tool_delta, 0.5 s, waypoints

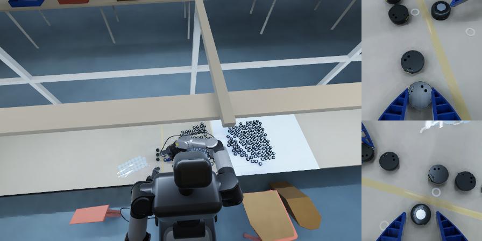R -142 1380 407, -53 82 -21, -37 0 93, 36. L -208 1405 281, 13 73 67, 98 0 -19, 25. Camera 1420, -1 87 49, 100 1 0

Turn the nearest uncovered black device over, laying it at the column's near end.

R498500501500500501501 L499501501500500501489
